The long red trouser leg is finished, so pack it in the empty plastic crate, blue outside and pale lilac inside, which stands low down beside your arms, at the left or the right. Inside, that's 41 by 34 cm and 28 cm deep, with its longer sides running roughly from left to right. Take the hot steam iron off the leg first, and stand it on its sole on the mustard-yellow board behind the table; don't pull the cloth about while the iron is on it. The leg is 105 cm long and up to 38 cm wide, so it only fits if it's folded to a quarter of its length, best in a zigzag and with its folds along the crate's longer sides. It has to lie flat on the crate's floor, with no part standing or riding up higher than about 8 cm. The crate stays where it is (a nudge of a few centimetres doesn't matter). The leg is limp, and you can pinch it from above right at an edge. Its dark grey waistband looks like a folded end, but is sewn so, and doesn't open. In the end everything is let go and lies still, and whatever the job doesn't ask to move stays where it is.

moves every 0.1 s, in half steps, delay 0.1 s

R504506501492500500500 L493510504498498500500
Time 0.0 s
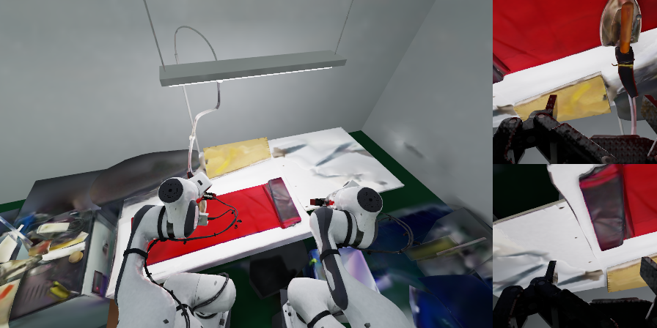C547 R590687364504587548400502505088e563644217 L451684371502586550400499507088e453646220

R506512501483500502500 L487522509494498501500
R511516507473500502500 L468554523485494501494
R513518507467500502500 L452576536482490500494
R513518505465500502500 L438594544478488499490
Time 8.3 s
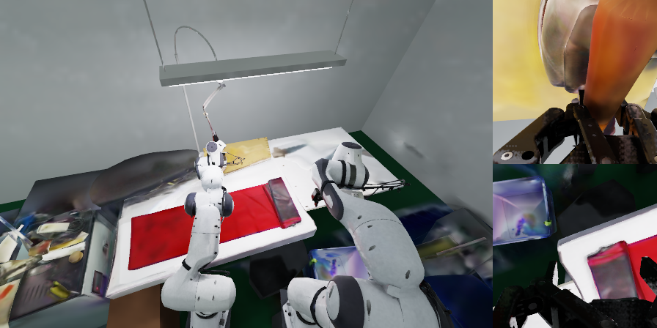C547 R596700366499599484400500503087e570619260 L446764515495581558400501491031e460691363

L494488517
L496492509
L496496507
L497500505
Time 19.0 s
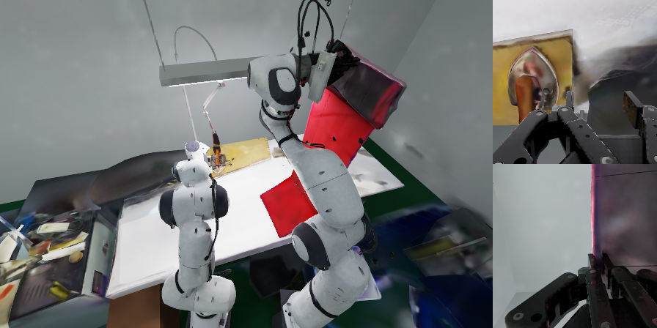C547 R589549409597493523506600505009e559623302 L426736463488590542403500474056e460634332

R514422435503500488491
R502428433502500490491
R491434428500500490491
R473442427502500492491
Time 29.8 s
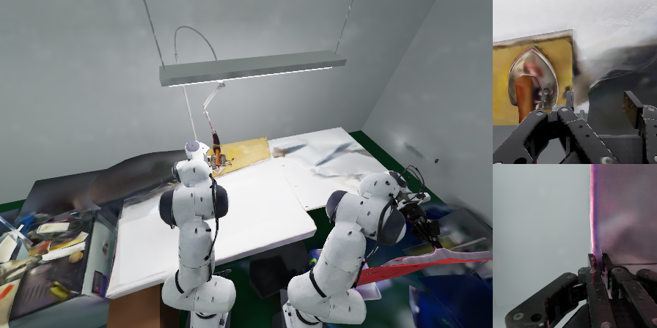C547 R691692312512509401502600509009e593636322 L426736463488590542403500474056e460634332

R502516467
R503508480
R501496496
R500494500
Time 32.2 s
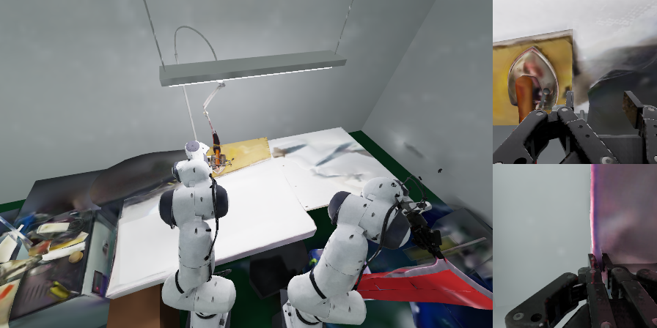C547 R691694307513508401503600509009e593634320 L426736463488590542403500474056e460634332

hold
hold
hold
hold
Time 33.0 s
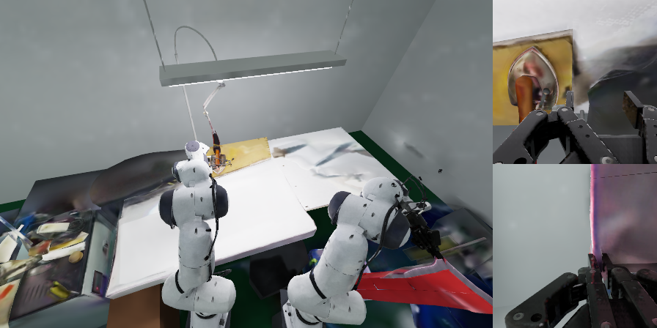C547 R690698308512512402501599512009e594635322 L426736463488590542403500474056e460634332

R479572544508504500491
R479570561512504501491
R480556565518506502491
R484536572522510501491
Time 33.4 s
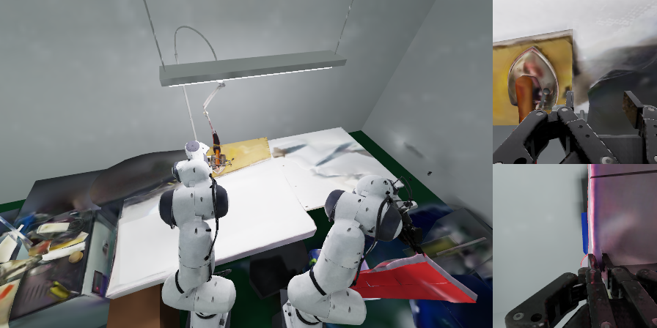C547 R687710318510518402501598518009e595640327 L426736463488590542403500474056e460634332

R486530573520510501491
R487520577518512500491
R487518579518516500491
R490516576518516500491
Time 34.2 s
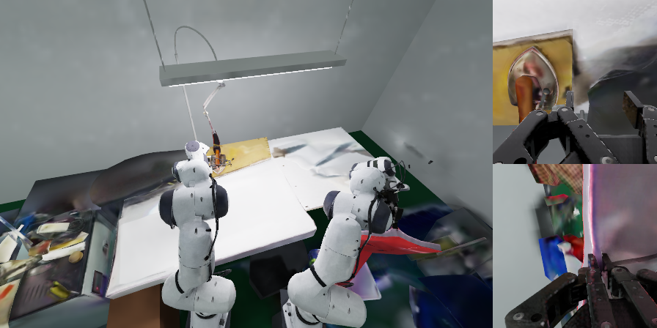C547 R682719351495546411506589546009e602655337 L426736463488590542403500474056e460634332

R505514557519506498491
R505516555519506498491
R505518555519504498491
R502522552519502498491
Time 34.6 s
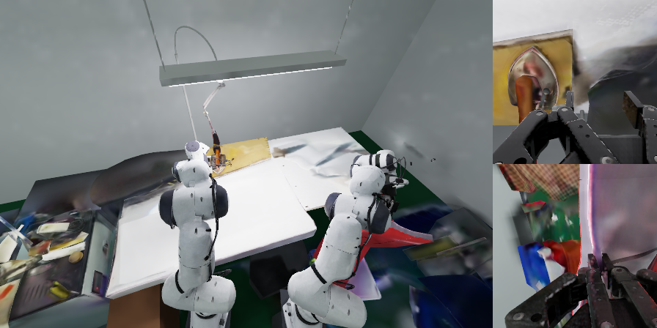C547 R683721361494557418508582556009e605661339 L426736463488590542403500474056e460634332

R502524550519502498491
R505532547519500498491
R506536545519500497491
R503538540519500497491
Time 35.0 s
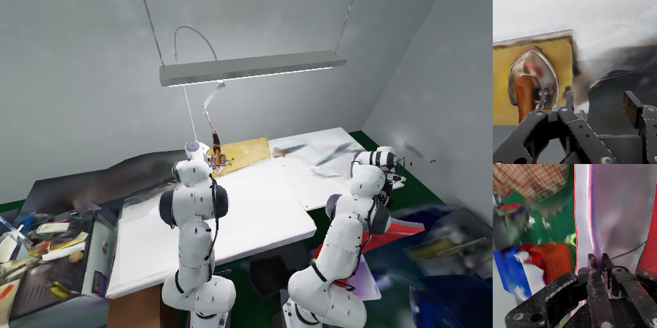C547 R684727372494567426509574567009e607664340 L426736463488590542403500474056e460634332

R502536535519500498491
R502534527519498498491
R503534521521498497491
R502532511517496498491
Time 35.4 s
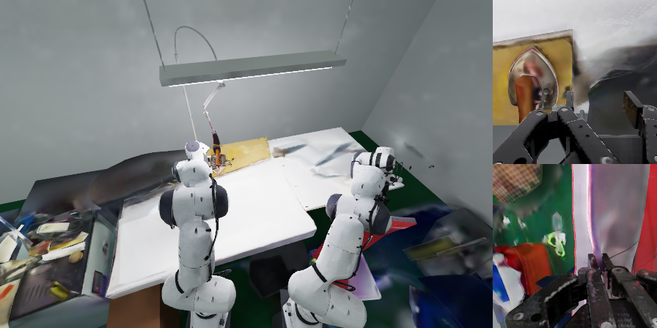C547 R685736379497578437508563577009e607662339 L426736463488590542403500474056e460634332

R501534502513494499491
R503538488510492500491
R504540476511492498491
R505548456511492498491
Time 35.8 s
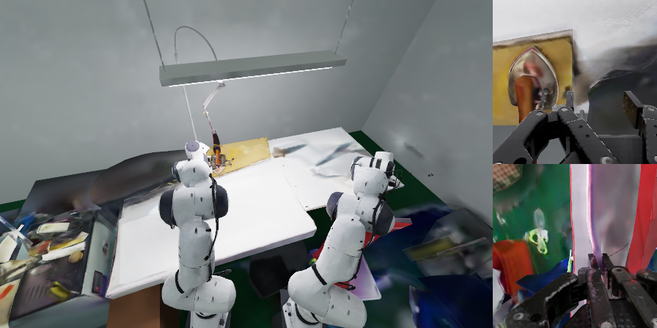C547 R686743378500582442504558582009e605656336 L426736463488590542403500474056e460634332

R505560448511490498491
R504574441511490498491
R506574444513490499491
R507554456513494499491
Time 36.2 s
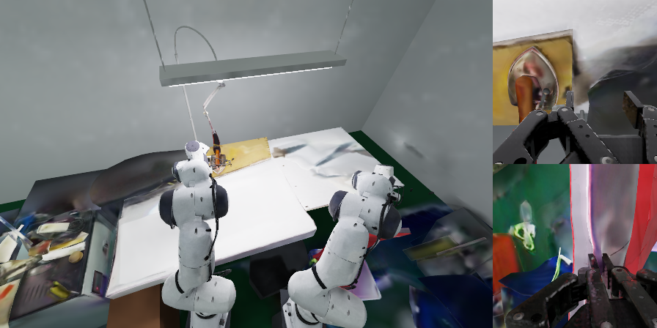C547 R687758366505586449497551586009e603647331 L426736463488590542403500474056e460634332

R503538470510496500491
R500514490506498499491
R496504499
R497496503
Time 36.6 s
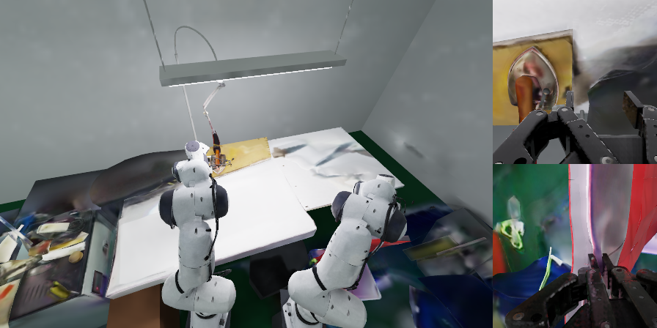C547 R688763362506588453495548588009e603645328 L426736463488590542403500474056e460634332

R498496501
hold
hold
hold
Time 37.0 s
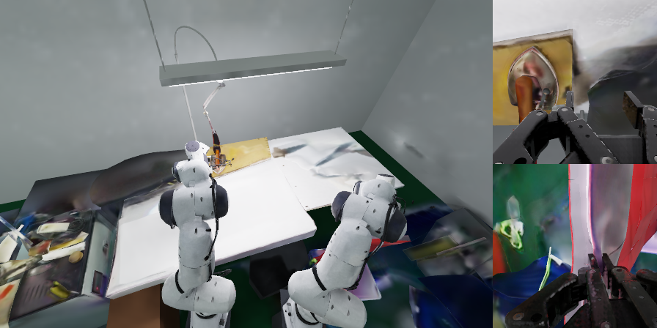C547 R688763362506588453496547588009e603645328 L426736463488590542403500474056e460634332

hold
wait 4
R500506484504500501491
R502514467508500500491
R504528433510500500491
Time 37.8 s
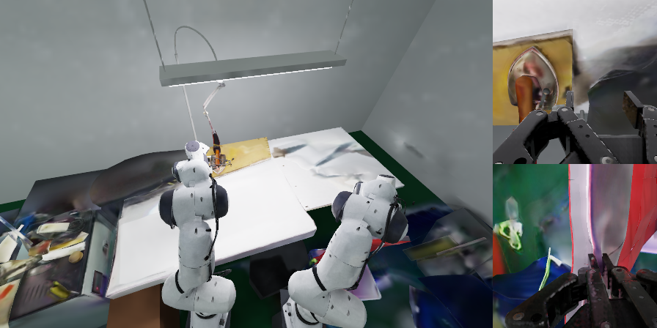C547 R688764359505589456496545589009e603643326 L426736463488590542403500474056e460634332

R505538413508498500491
R504548398508498500491
R505552396510500500491
R505552402510500500491
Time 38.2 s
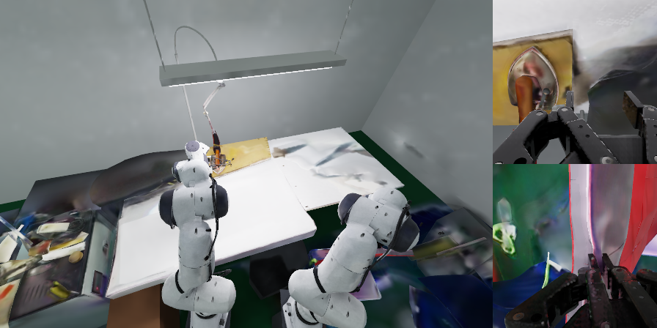C547 R689774339505592461496539592009e605639319 L426736463488590542403500474056e460634332

R505552411510498500491
R503554439508498500491
R502556459508500500491
R505564489508500500491
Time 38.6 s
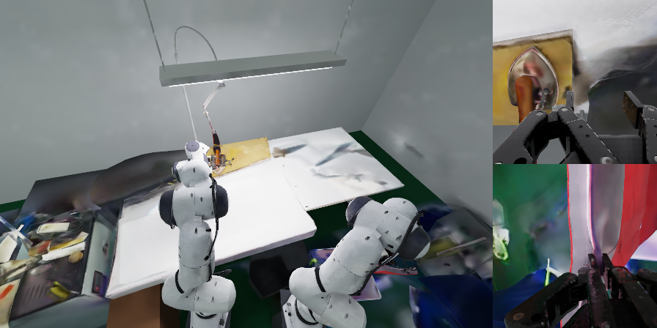C547 R689785324505594467496533594009e609640316 L426736463488590542403500474056e460634332

R503570503510500500491
R502570515510500500491
R503570521510500500491
R502574527508500502491
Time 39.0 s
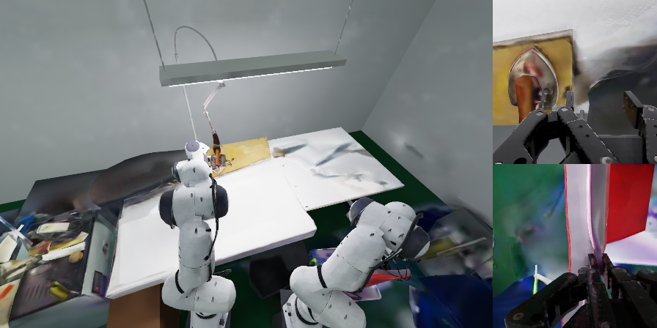C547 R689799326505596474495526596009e616647319 L426736463488590542403500474056e460634332

R501578531508500502491
R502580535508502500491
R501582537508500500491
R501586546508500500491
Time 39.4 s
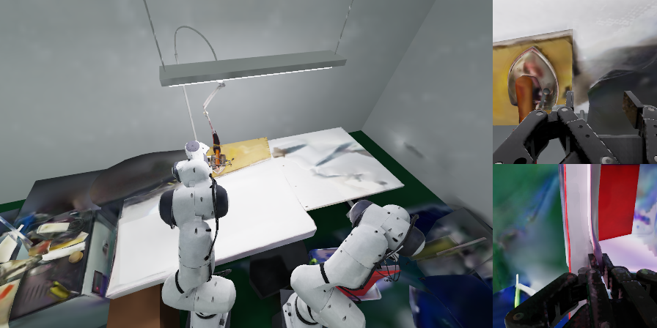C547 R688814332504598479495521598009e622657323 L426736463488590542403500474056e460634332

R502590552508500500491
R501598562508502500491
R500604568508502500491
R501608572508500502491
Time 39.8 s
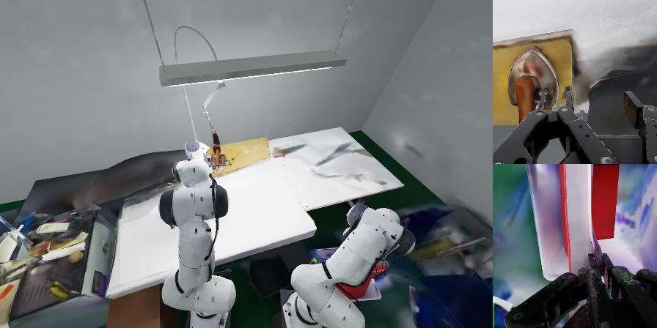C547 R687836346504599486495515599009e628676329 L426736463488590542403500474056e460634332

R501608570506500501491
R503600563508502502491
R503594556508502502491
R502586542508500502491
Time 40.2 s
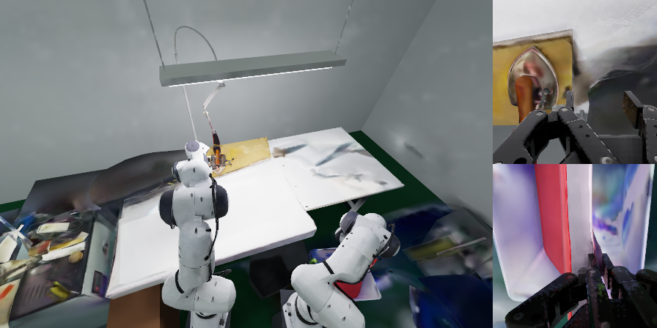C547 R686857360503600491496509600009e630697331 L426736463488590542403500474056e460634332

R503586532506500501491
R502580517508500502491
R502574507508500502491
R504566493508500500491
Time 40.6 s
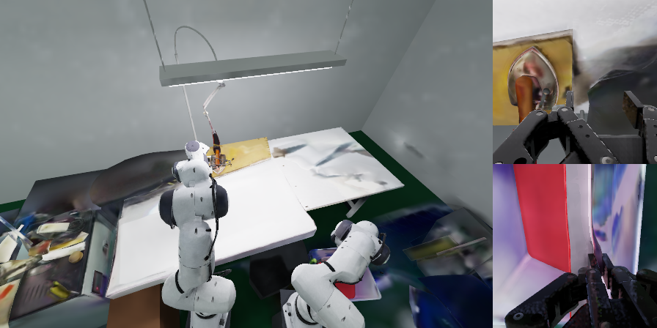C547 R686873364502600496496504600009e631714329 L426736463488590542403500474056e460634332

R503562486508500500491
R502558476
R504552466
R504544458
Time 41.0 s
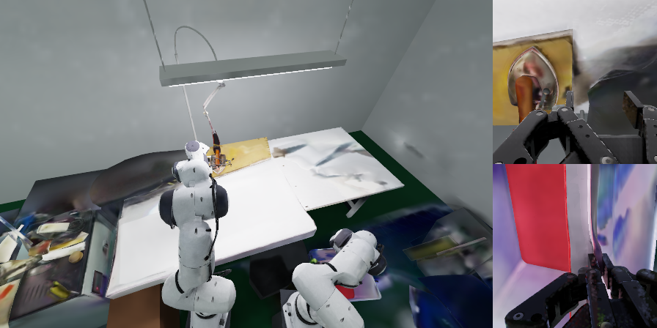C547 R687884358502600500496500600009e632725323 L426736463488590542403500474056e460634332

R503538453
R505532448
R505530446
R504522460
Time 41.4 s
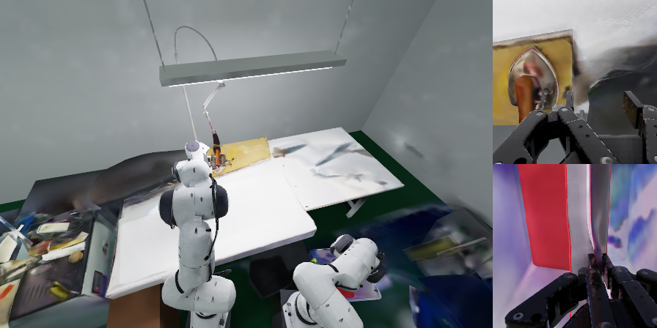C547 R687890349502600500496500600009e633730319 L426736463488590542403500474056e460634332

R501516471
R500508490
R499506496
R499504498
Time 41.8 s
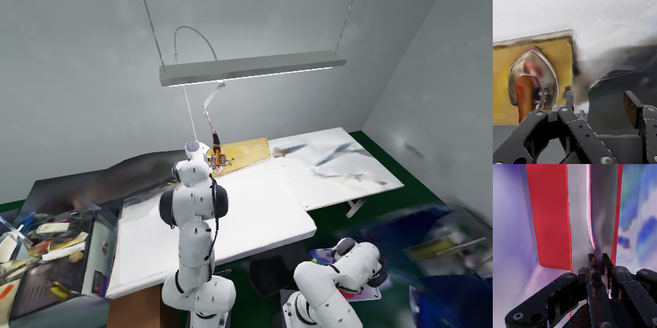C547 R688892345502600500496500600009e634732316 L426736463488590542403500474056e460634332

R499504498
R499504498
R499504498
R500504498
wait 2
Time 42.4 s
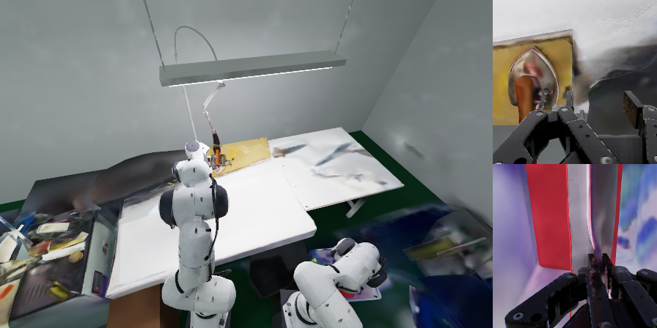C547 R688893345502600500496500600009e634733316 L426736463488590542403500474056e460634332

hold
hold
hold
R500500500500500502536
R500500500500500502536
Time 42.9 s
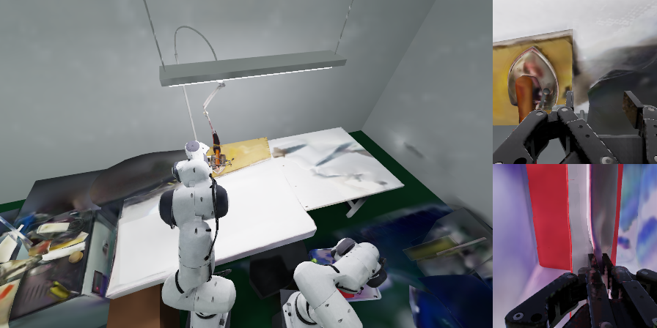C547 R688893345502600500496500600009e634733316 L426736463488590542403500474056e460634332

R500498500500500500535
R499500498500500500526
R497500497500500500518
R500498500500500500509
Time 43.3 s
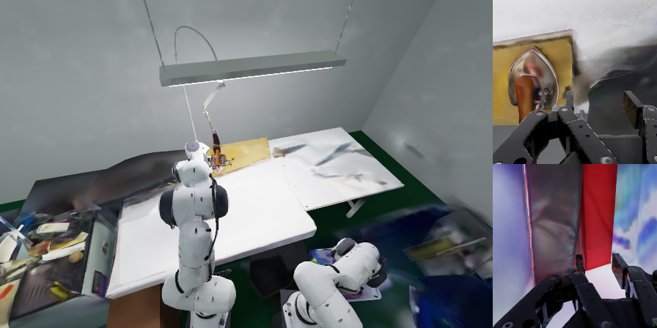C547 R688893344502600500496500600039e634732316 L426736463488590542403500474056e460634332

R500484502
R498472501
R490432500
R486404499
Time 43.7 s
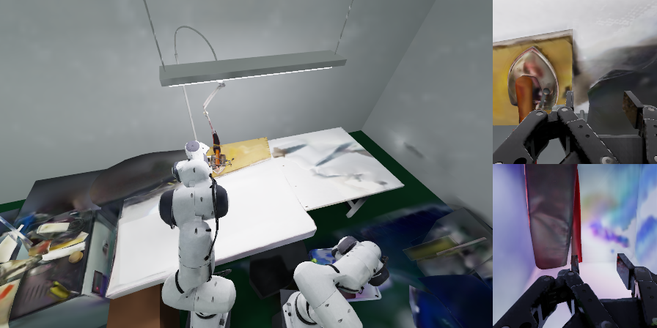C547 R688889345502600500496500600045e635727317 L426736463488590542403500474056e460634332

R480378497
R480372497
R479374495
R479374495
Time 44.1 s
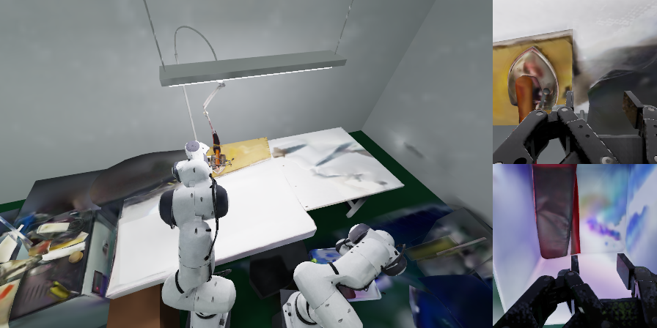C547 R686864345502600500496500600045e639701320 L426736463488590542403500474056e460634332

R480374497
R480372497
R480378497
R483382496
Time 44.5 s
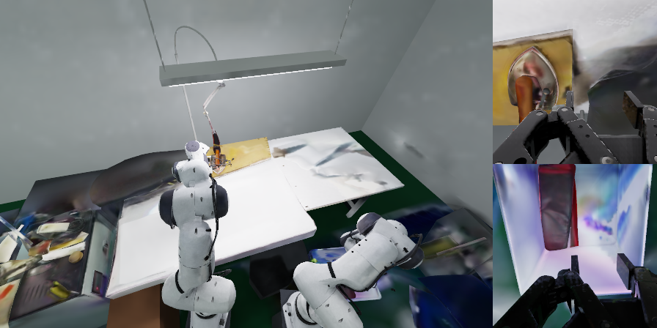C547 R683837345502600500496500600045e635675320 L426736463488590542403500474056e460634332

R487414495
R489442495
R493480496
R496496499
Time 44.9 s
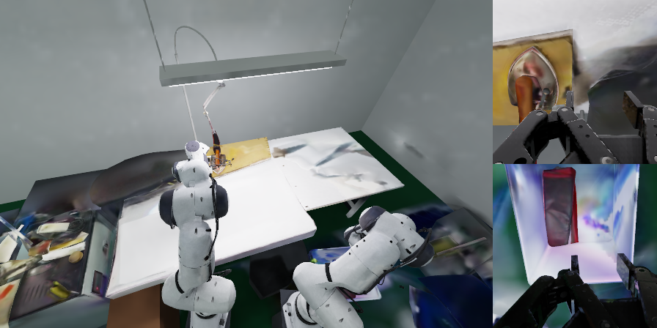C547 R680820344502600500496500600045e629659317 L426736463488590542403500474056e460634332

hold
hold
hold
hold
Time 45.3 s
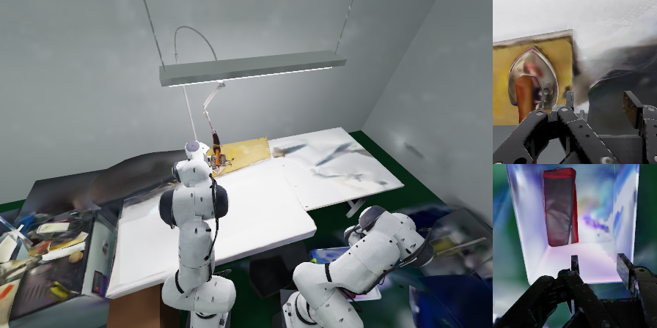C547 R680820344502600500496500600045e629659317 L426736463488590542403500474056e460634332

hold
hold
hold
hold
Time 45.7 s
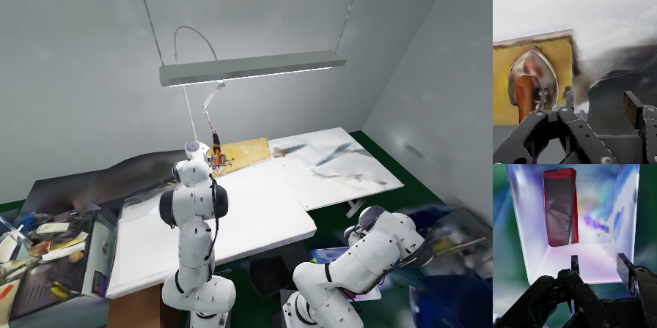C547 R680820344502600500496500600045e629659317 L426736463488590542403500474056e460634332

hold
hold
hold
hold
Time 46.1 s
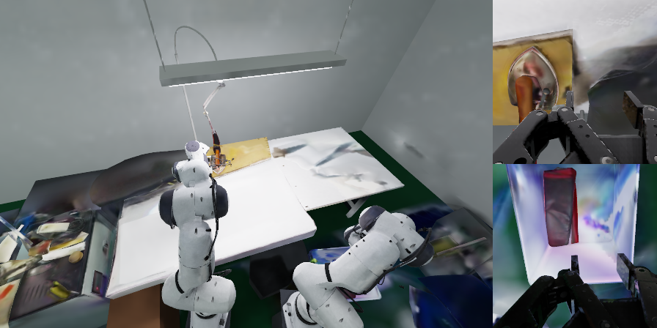C547 R680820344502600500496500600045e629659317 L426736463488590542403500474056e460634332

done
